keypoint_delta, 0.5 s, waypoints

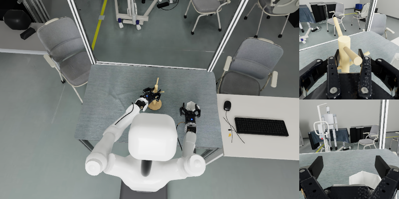R 331 1192 643, 7 -1 100, 100 7 -7, 89. L 84 1126 722, 55 29 78, 82 -2 -57, 44. Camera 1362, 2 87 49, 100 -3 0

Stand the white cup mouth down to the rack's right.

L456501549551503389596499439
